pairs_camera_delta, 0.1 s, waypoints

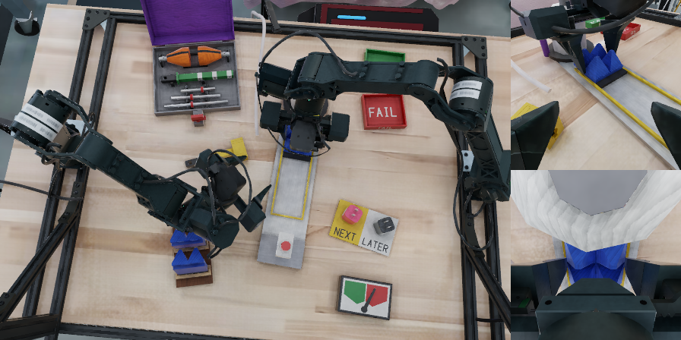R 102 -73 993, -5 45 89, 98 17 -4, 64. L -3 9 932, 70 -46 54, 64 74 -20, 79. Camera 964, 0 -26 -97

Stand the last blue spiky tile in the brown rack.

R: position x=+0 y=-12 z=-43 rotation rx=-0.2 ry=-0.6 rz=-0.6 grip=-10 | L: position x=+0 y=+0 z=+0 rotation rx=-0.8 ry=-0.2 rz=-0.1 grip=+1
